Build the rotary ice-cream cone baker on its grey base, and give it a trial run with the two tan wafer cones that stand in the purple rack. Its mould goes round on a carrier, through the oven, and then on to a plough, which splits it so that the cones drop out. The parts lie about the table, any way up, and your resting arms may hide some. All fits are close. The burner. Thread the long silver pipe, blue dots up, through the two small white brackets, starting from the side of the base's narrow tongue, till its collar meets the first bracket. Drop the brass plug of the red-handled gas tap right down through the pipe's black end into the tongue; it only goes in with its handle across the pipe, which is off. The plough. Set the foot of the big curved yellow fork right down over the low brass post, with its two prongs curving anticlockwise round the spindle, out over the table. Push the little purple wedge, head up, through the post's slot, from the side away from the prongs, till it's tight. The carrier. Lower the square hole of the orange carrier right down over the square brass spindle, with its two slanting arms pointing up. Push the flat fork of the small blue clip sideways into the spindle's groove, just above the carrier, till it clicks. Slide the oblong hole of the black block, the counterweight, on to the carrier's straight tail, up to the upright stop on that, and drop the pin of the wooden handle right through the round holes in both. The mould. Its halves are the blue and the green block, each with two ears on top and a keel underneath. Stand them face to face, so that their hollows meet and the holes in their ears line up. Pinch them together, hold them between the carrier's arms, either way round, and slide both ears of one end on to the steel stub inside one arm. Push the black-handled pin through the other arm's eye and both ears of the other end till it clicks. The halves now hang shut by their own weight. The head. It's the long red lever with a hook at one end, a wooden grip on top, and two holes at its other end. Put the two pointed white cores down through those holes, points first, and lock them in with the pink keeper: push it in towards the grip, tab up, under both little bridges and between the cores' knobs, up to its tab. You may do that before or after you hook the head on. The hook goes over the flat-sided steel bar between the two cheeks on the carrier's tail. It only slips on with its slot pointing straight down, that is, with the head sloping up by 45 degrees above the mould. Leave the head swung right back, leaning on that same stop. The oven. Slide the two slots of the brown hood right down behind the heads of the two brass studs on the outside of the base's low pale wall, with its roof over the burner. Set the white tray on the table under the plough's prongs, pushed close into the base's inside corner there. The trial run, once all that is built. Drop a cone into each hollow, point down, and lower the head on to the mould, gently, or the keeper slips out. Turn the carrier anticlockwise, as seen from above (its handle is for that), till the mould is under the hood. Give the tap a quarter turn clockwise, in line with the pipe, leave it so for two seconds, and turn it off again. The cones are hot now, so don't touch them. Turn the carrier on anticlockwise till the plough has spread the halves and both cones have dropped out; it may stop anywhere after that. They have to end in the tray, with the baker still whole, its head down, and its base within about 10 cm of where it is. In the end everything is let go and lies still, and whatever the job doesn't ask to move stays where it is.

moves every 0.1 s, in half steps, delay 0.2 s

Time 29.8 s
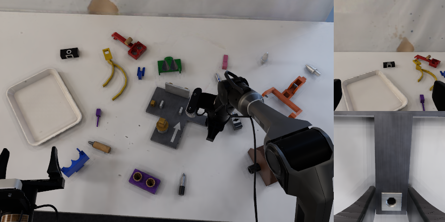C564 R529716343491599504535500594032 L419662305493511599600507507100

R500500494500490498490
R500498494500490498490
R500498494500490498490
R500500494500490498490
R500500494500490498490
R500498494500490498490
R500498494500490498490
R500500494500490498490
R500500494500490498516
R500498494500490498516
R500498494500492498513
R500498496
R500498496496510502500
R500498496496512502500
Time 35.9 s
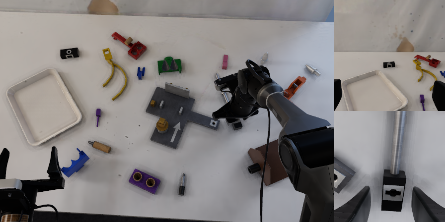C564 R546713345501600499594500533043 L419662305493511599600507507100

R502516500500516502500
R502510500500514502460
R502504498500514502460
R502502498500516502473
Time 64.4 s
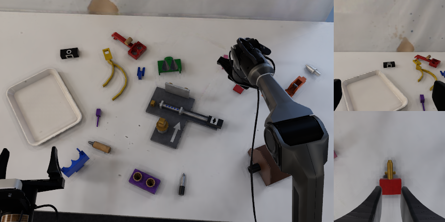C564 R553705374517596520578500437019 L419662305493511599600507507100

R489466489
R490472493
R490480497
R490484497
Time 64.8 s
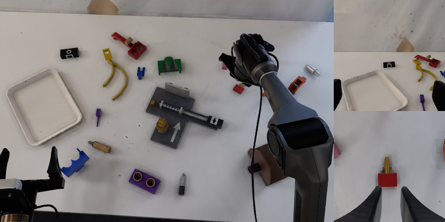C564 R553700373517597520577499437019 L419662305493511599600507507100

R490488499
R490492499
R490494499
R490496501
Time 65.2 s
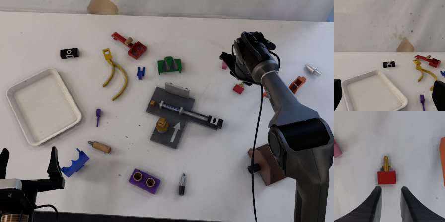C564 R553698372517597520577499437019 L419662305493511599600507507100

R490496501
R490498499
R490498499
R492498498
R492498498
R490498499
R492498498
R492498498
R490498499
R488508495500494500529
R485518489500490498529
R485520489498490498515
R490520499500492500500
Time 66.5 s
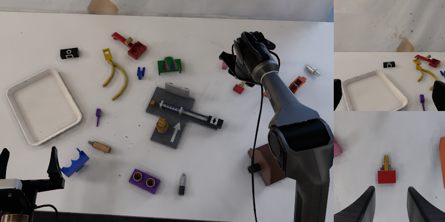C564 R553698371517597519578498438046 L419662305493511599600507507100

R494518504502494500500
R494522506
R494524504
R494520504
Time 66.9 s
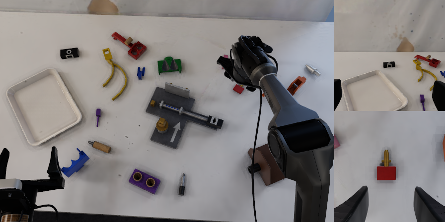C564 R552701371516597520580499440048 L419662305493511599600507507100

R496524504
R498528504
R498528502
R498524502
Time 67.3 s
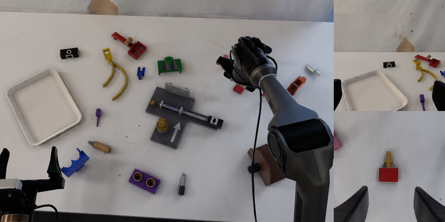C564 R551702371516597521580500440048 L419662305493511599600507507100

R500520500
R498518500
R500516500
R500516500
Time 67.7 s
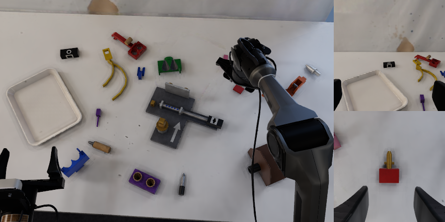C564 R551703371516597521580500440048 L419662305493511599600507507100

R498516500
R500516500
R500516500
R500516500
R500516502
R498514502
R500512500
R500510500
R498510500
R500510502
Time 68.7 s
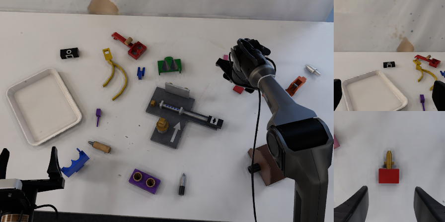C564 R551704371516597520580499440048 L419662305493511599600507507100

R500508500
R500508500
R500510500
R500508502
R500508502
R500508500
R500508500
R498508502
R500510500
R500508500
R498508502
R500508502
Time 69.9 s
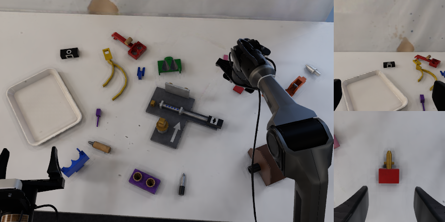C564 R551704371516597520580499440048 L419662305493511599600507507100

R500508502
R498508502
R498508500
R500508500
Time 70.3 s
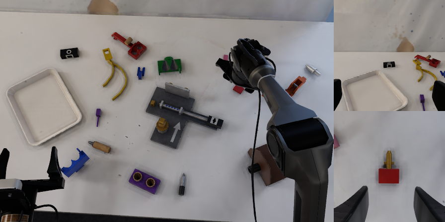C564 R551704371516597520580499440048 L419662305493511599600507507100

R500508502
R500508500
R498508502
R498510502
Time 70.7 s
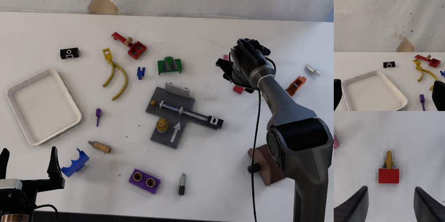C564 R551704371516597520580499440048 L419662305493511599600507507100

R494512502
R494512502500498500500
R494510502
R494510502
R494510500
R494510500
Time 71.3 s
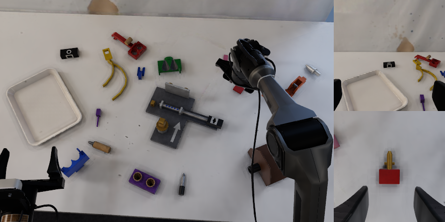C564 R551704372516597521580500441048 L419662305493511599600507507100

R494510500
R494510500
R494510500
R494510500
R494510500
R496508500
R498504500
hold
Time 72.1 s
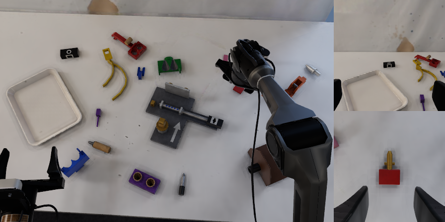C564 R551705372516597520580499441048 L419662305493511599600507507100

hold
hold
R500518502
R502536506
R505548510
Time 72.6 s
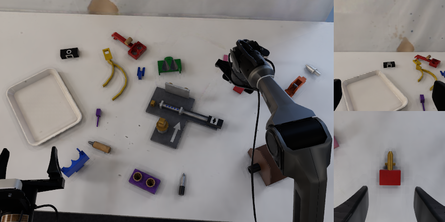C564 R551706372516597521581500441048 L419662305493511599600507507100

R507552510
R507540510
R506530508
R508520506
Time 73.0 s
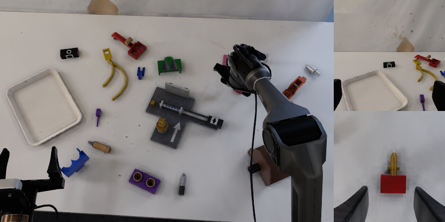C564 R551714373515597520581499442048 L419662305493511599600507507100

R508514506
R508508504500502500460
R510504501500502500460
R510500501500502500467
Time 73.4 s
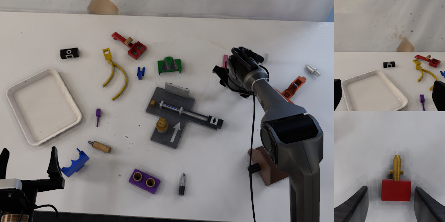C564 R551716374515597520582499442033 L419662305493511599600507507100

R510500501500502500471
R508500502500502500471
R508500502500502500471
R508478500
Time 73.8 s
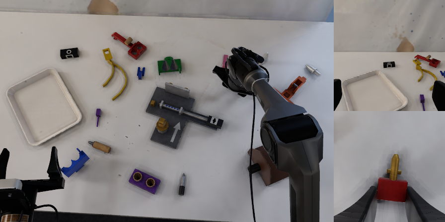C564 R551716374515597520582499442030 L419662305493511599600507507100

R508454500
R508444500
R508438502
R506452504
R506468502
R506478502
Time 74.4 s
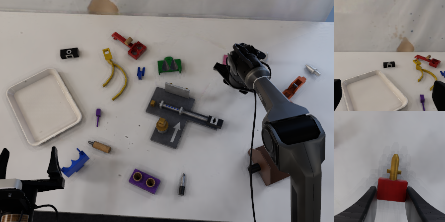C564 R551711374516597520582499442030 L419662305493511599600507507100

R506480502
R506480502
R506480502
R504480502
R506480502
R504480502
R504480504
R504480502
R504480502
R506482502
R500474498502496498490 L502492506492500500500
R496468494502488494490 L503484510484498499500
R487456485503476488490 L501478522474498497500
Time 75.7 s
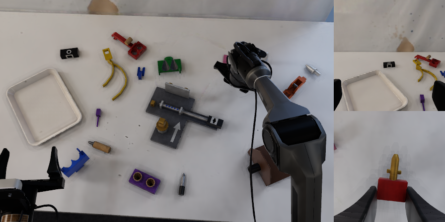C564 R551710374516597520582499443030 L419662305493512599599508506100

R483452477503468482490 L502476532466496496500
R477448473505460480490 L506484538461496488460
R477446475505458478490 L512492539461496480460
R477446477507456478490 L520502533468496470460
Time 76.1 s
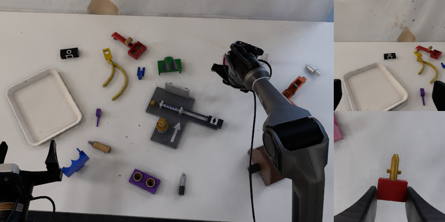C564 R549705370520595523589492456030 L418658310492529595600508506085

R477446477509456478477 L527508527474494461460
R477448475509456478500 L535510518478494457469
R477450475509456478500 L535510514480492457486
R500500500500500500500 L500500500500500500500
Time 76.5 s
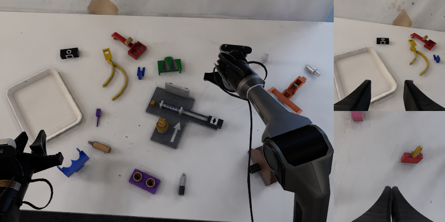C564 R545698366524592531596482479000 L422659314498545589599489508025

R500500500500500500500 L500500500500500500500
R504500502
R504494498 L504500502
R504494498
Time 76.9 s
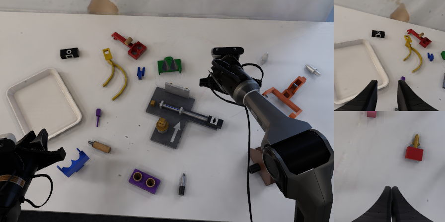C564 R543697364525591533597479485000 L423660314499548588598485509022

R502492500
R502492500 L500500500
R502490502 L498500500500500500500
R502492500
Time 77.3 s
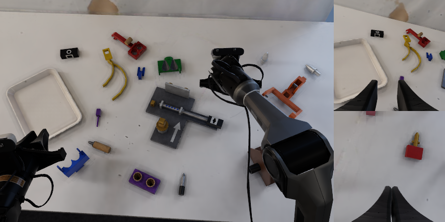C564 R543698364525591533597479485000 L423660314500548588598484509022

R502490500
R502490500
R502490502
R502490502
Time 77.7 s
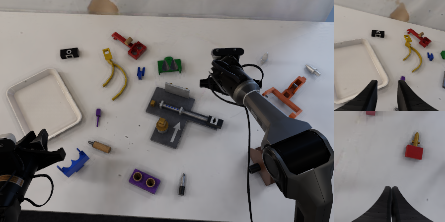C564 R543698364525591533597479485000 L423660314499548588598485509022

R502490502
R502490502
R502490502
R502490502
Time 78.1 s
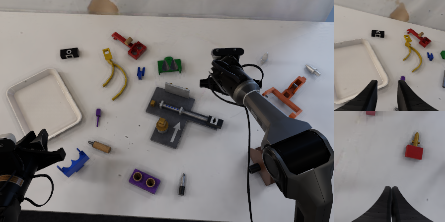C564 R543698364525591533597479485000 L423660314499548588598485509022

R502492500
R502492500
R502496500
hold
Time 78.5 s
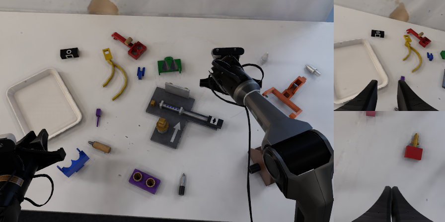C564 R543697364525591533597479485000 L423660314499548588598485509022

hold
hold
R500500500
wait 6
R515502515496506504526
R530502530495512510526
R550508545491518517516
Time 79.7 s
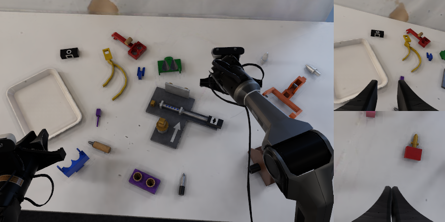C564 R543696365524591534597480485009 L423660314500548588598484509022

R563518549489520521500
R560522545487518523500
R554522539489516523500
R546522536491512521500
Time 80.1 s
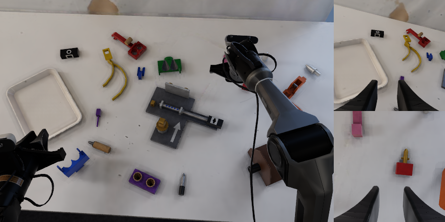C564 R552696374519594529596488475025 L423660314500548588598484509022

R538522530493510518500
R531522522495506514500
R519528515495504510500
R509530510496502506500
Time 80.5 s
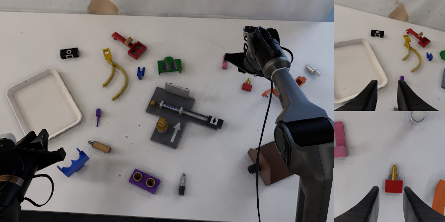C564 R559698380511596526595497469025 L423660314500548588598484509022

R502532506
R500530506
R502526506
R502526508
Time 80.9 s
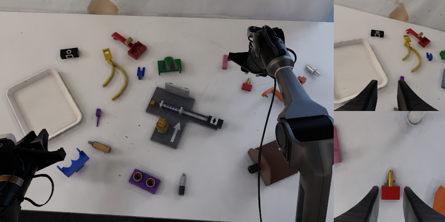C564 R560701380510597524595498469025 L423660314500548588598484509022

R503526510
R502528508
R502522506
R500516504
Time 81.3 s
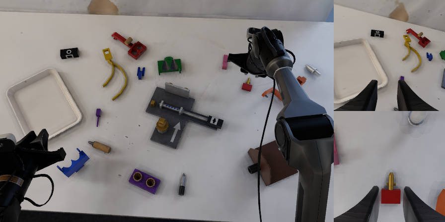C564 R561703381510597524595498469025 L423660314500548588598484509022

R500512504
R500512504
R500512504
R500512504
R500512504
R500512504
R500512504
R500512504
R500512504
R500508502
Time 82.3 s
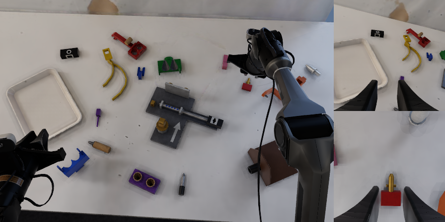C564 R561704381510597524595498469025 L423660314500548588598484509022

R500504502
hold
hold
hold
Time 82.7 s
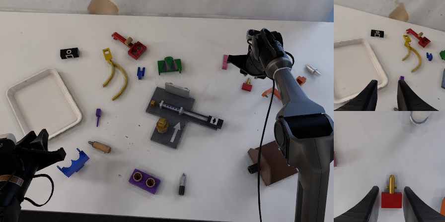C564 R561705382509597524595499469025 L423660314500548588598484509022

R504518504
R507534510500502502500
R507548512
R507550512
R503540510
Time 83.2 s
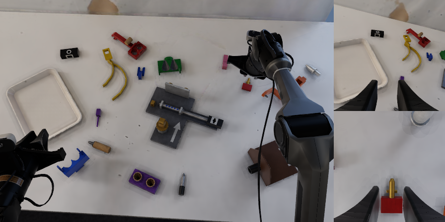C564 R561710383509597524595499468025 L423660314500548588598484509022

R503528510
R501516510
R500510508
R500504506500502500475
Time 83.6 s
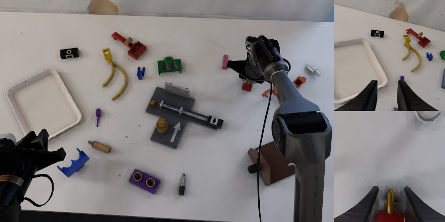C564 R562716384508597523595499468025 L423660314500548588598484509022

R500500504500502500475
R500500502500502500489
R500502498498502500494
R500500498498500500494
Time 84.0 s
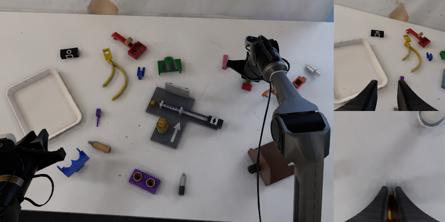C564 R562716385508597524595500468007 L423660314500548588598484509022

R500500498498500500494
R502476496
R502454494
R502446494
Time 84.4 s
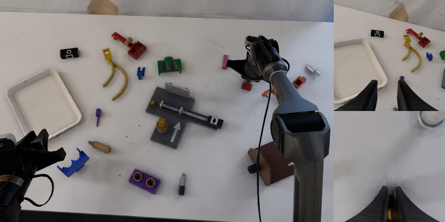C564 R562716385508597524595500468007 L423660314500548588598484509022

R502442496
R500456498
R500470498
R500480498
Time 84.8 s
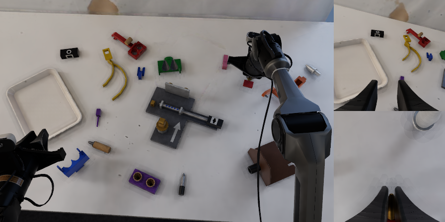C564 R562710385508597523595500468006 L423660314500548588598484509022

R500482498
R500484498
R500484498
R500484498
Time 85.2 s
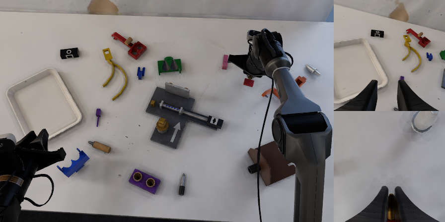C564 R562710385508597523595500468006 L423660314500548588598484509022

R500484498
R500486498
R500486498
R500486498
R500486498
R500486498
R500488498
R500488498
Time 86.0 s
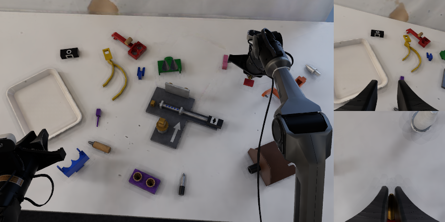C564 R562709385508597523595500468006 L423660314500548588598484509022

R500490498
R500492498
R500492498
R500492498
